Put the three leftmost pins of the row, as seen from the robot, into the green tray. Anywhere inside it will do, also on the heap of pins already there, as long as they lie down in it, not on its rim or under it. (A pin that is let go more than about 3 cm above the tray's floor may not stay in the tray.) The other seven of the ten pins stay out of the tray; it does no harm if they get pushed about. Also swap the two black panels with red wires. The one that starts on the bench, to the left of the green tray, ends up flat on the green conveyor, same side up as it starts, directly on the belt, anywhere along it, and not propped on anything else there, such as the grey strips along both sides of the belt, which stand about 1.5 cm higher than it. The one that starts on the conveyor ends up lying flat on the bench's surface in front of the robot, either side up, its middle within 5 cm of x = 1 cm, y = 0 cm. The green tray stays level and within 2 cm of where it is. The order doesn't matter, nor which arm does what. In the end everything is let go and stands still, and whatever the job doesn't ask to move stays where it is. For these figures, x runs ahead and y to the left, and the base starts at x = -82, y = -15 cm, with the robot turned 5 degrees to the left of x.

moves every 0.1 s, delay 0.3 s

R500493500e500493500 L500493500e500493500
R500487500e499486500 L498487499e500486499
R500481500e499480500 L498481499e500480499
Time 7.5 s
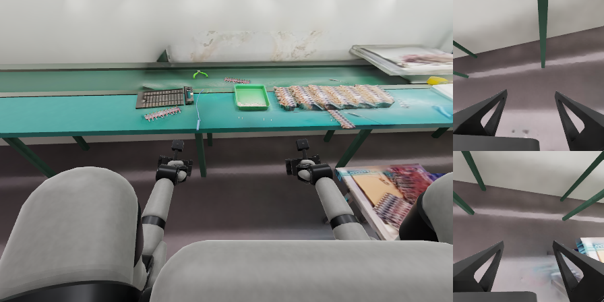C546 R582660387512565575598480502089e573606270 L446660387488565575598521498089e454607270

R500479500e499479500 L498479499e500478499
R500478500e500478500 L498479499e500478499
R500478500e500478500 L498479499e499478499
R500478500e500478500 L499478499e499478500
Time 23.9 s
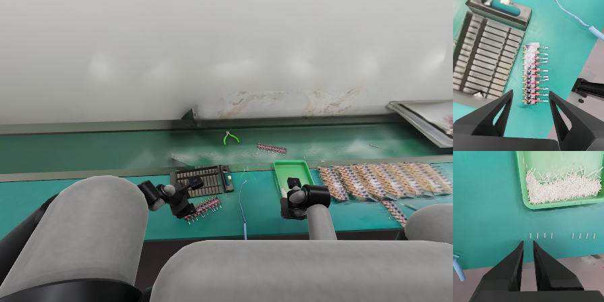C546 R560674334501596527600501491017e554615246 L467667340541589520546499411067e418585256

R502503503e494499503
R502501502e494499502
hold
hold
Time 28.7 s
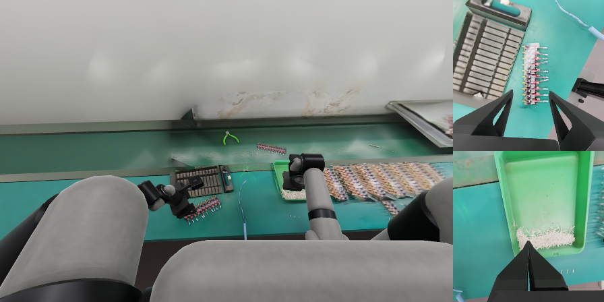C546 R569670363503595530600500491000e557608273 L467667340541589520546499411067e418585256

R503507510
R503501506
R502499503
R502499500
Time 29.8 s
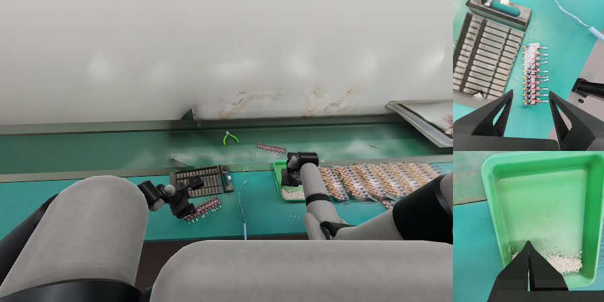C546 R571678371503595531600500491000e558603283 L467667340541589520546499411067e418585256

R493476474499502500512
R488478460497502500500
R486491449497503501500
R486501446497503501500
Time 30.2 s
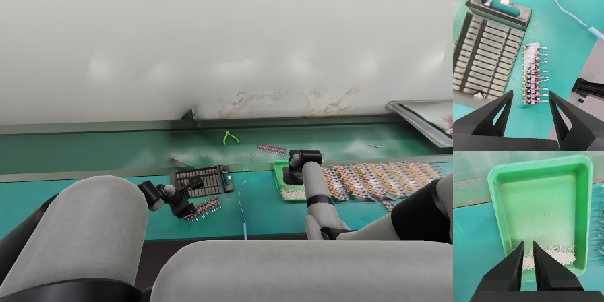C546 R571672370503595532599500489016e557605279 L467667340541589520546499411067e418585256

R486513449496502501500
R486519456497502501500
R491522473
R494524485499502500500
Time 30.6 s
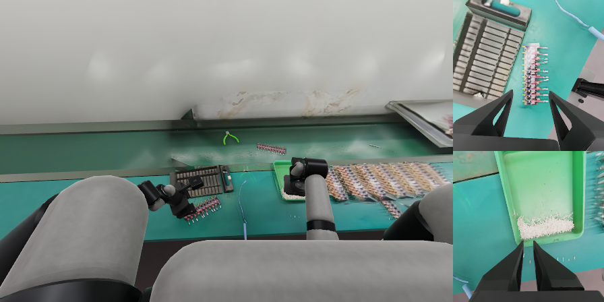C546 R566668352504596529599500485017e553612264 L467667340541589520546499411067e418585256

R496517496
R498511498
R500505499
R500502499
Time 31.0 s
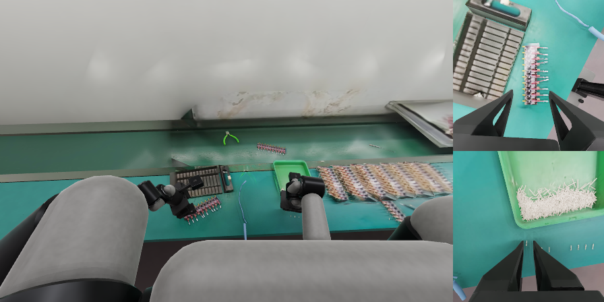C546 R563676342504596527599501483017e549614255 L467667340541589520546499411067e418585256

hold
hold
R500502498
R499504496
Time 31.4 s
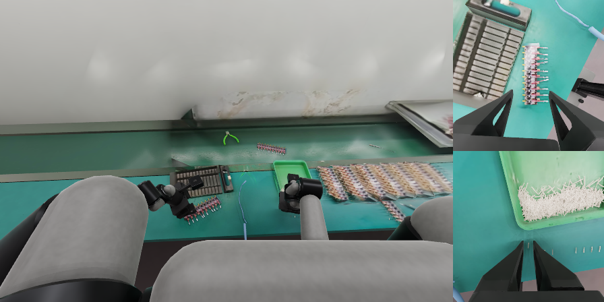C546 R562678342504596527599501483017e549614255 L467667340541589520546499411067e418585256

R499505496
R500505498
R500504500
R500503500
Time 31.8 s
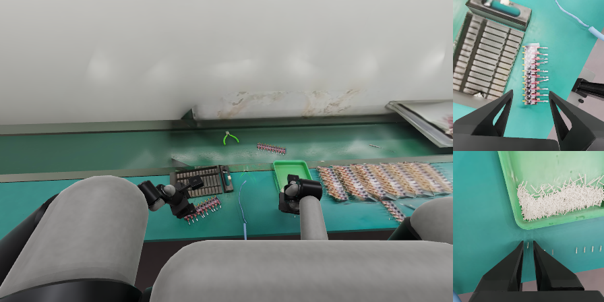C546 R562678342504596527599501483017e548614254 L467667340541589520546499411067e418585256

hold
R500501501
hold
hold
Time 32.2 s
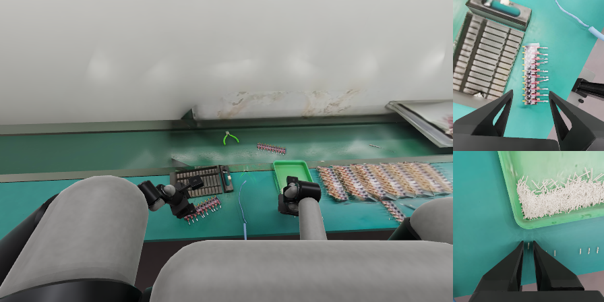C546 R562680341504596527599501483017e548614254 L467667340541589520546499411067e418585256

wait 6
R500502500500500500488
R500502500500500500488
R500501500499500500495
R500500497
R501499497
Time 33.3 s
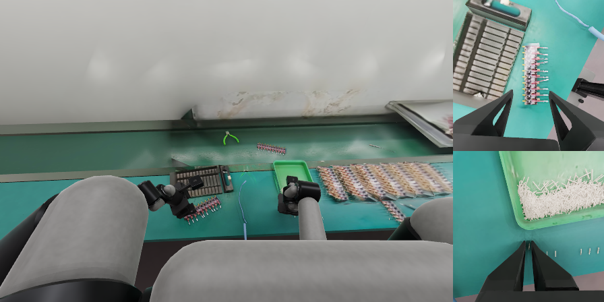C546 R562680341504596527599501483006e548614254 L467667340541589520546499411067e418585256

R501499498
hold
hold
R501499499
R501499499
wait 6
R500494500500500500496
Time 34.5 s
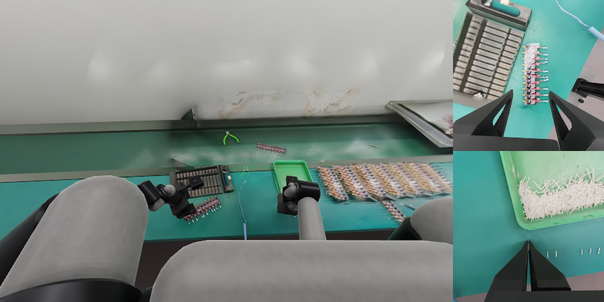C546 R562680341504596527599501483001e548614254 L467667340541589520546499411067e418585256

R499489500
R500479505
R502471509502500500508
R505471525503499500500
R508473541504499500500
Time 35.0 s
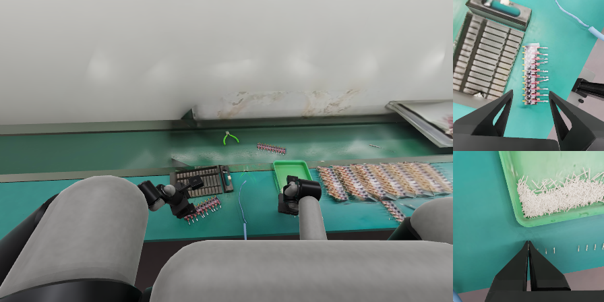C546 R562679340504597526598500483001e548614254 L467667340541589520546499411067e418585256

R511483551504500500500
R512493551
R507505548503499502500
R506510546504499501500
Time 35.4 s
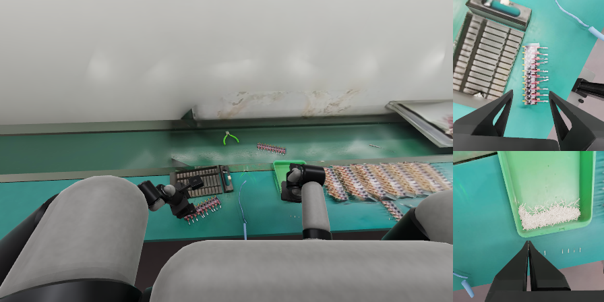C546 R564669348506596527599499483001e550613261 L467667340541589520546499411067e418585256

R505515532503499501500
R502516523
R501511515502500501500
R500506510
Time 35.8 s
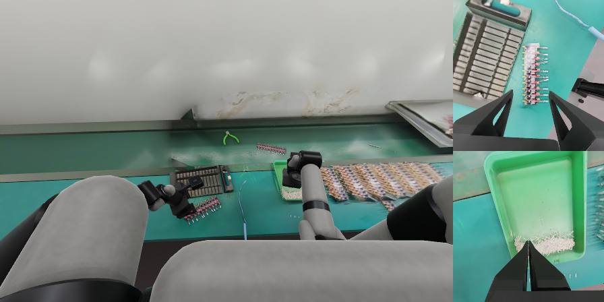C546 R570672366506596529599499483001e553606278 L467667340541589520546499411067e418585256

R498500508
R499498506
R499499503
R499500503
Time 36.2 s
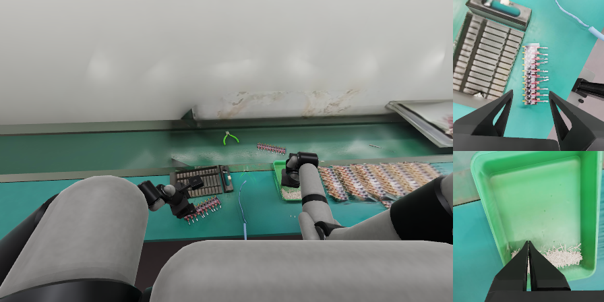C546 R571678370506596529598499483001e554603283 L467667340541589520546499411067e418585256

R499500503
R499499503
R499498503
R499498503
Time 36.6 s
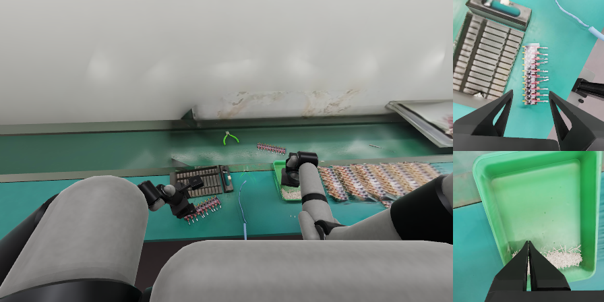C546 R571677370506595529598499483001e554603283 L467667340541589520546499411067e418585256

R499499503
R499499503
R499498503
R499498504
R499499503
R499498503
R499498504
R499499503
R499498503
R499498503
R499498503
R499499503
R499499503
R499498503
R499498503
R499499503
R499499503
R499497503502500500517
R499496504502500500517
R497488496501499501511
R496481489
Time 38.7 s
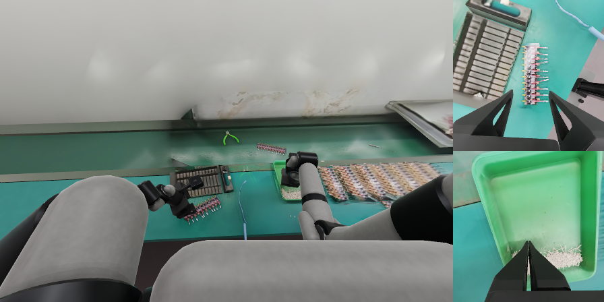C546 R571678370506595529598499483004e554603283 L467667340541589520546499411067e418585256

R493477472500497501500
R492480456499496501500
R490493445498496502500
R489503442497497502500
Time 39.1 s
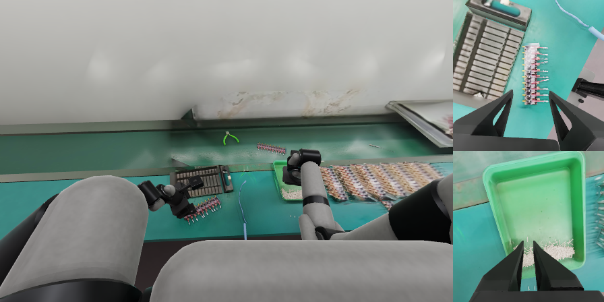C546 R571672369507595531598499482016e554605281 L467667340541589520546499411067e418585256

R489514447497497502500
R490519454498496502500
R492523468499497502500
R493524481500497502500
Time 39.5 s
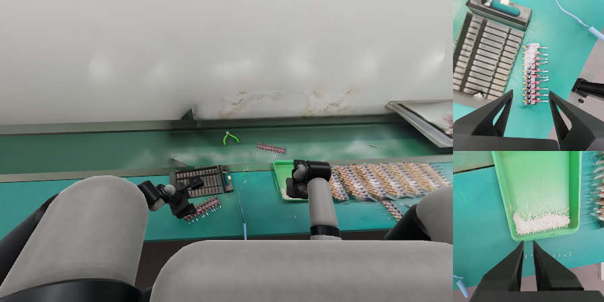C546 R568667348506596529599498487016e555613261 L467667340541589520546499411067e418585256

R493517492501498502500
R494512496
R495506499
R495503500
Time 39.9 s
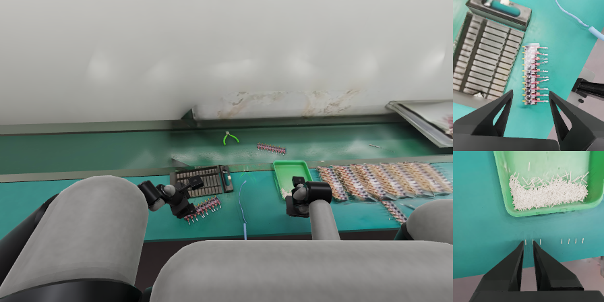C546 R567675336505596527599498490016e555615249 L467667340541589520546499411067e418585256

R496500502
R496500502
R496500502
R496500502
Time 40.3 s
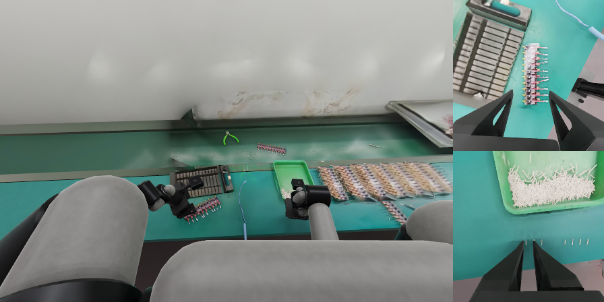C546 R567677336504596527600498490016e555615248 L467667340541589520546499411067e418585256

R496500502
R496500501
R497500501
R498500500
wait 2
R497502500
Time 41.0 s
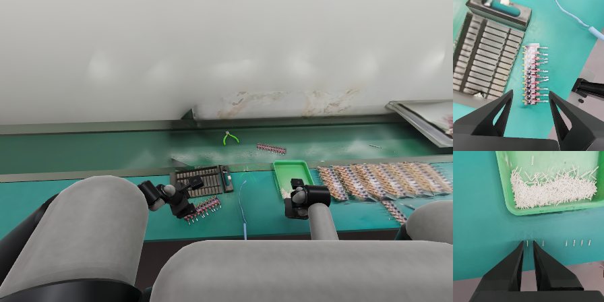C546 R566677336503596527600499491016e555615248 L467667340541589520546499411067e418585256

R495505500500499501500
R495506499
R497505500
R499504500
R499503500
R500502501
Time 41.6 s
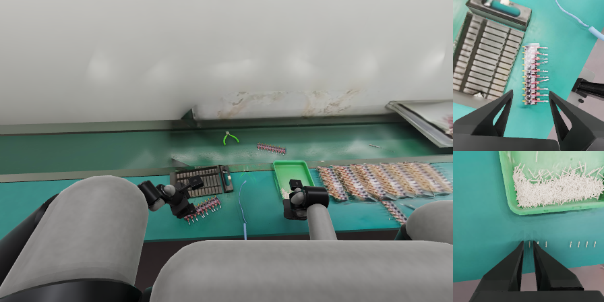C546 R565679336503596527600500492016e555615248 L467667340541589520546499411067e418585256

R500502500
hold
hold
hold
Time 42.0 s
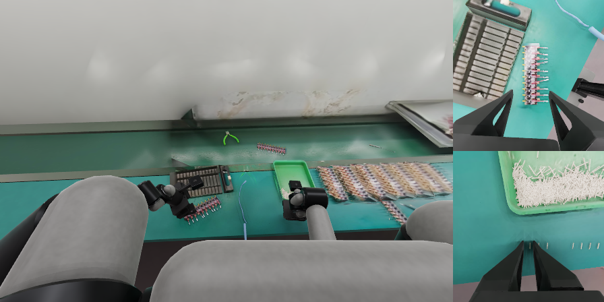C546 R565680336503596527600500492016e555615248 L467667340541589520546499411067e418585256

hold
R500501501500500500489
R500501501500500500489
R501501500500501500495
R503501499
R504501500
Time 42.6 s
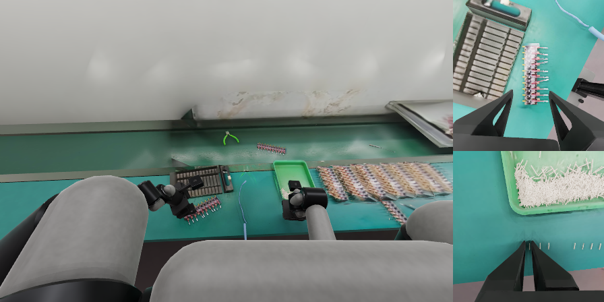C546 R564680336502596527600500493006e555615248 L467667340541589520546499411067e418585256

R504501500
R504501500
R504501499
R504501499
R504501499
R504501500
R504501500
R504501500
R504501499
R501496500499500499496
R499490500
R501478506
R505469513501501499508
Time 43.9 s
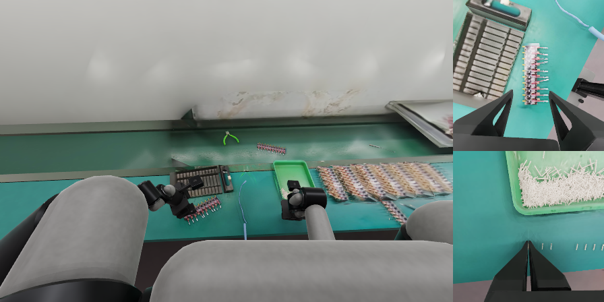C546 R563680336501596528600501493001e555615248 L467667340541589520546499411067e418585256

R509468533503501499500
R513472546503500500500
R515483554503500500500
R517492555
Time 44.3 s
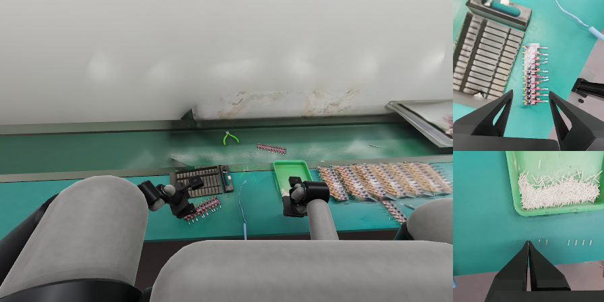C546 R564674338502596526600500493001e556614252 L467667340541589520546499411067e418585256

R513503551503500500500
R512509547503500500500
R510513535
R508515524501501499500
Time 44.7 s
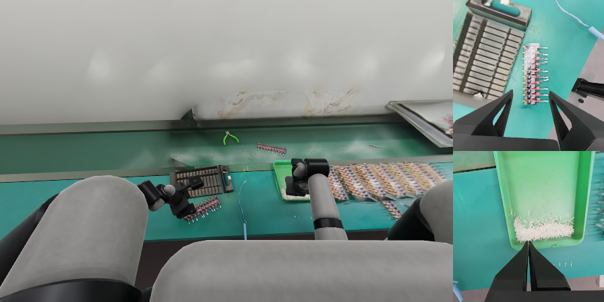C546 R570670357502596529600500493001e560610268 L467667340541589520546499411067e418585256

R504509517
R502505511
R503500507
R503498504
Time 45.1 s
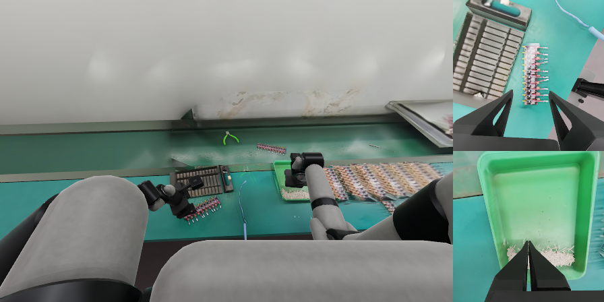C546 R573677369502595530600500492001e561604280 L467667340541589520546499411067e418585256

R502497502
R502498501
R502498501
R502498501
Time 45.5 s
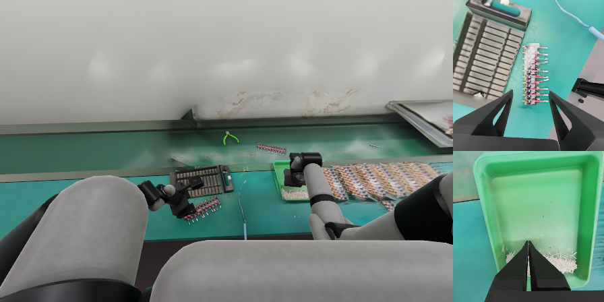C546 R573678371502595531600501492001e560603283 L467667340541589520546499411067e418585256

R502497502
R502498501
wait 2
R501498500501500500517
R501497500501500500517
R500488494500500500511
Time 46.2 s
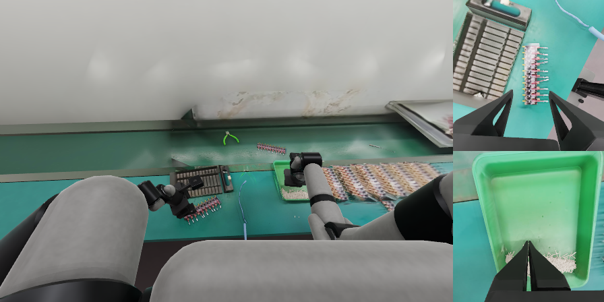C546 R574678371502595531600500492001e560603283 L467667340541589520546499411067e418585256

R498482485
R497478468498501500500
R492480453497501501500
R490493443497501501500
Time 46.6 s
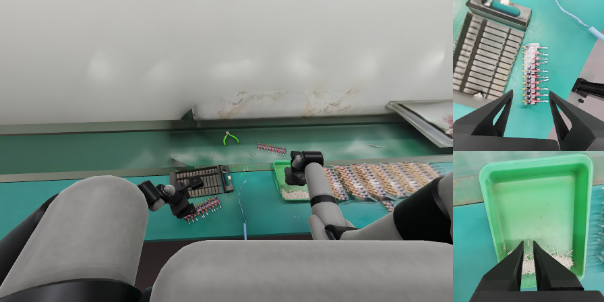C546 R574675371502595532600500492016e560603282 L467667340541589520546499411067e418585256

R492503439497501500500
R492515443496501500500
R492520450496501500500
R494522466497501500500
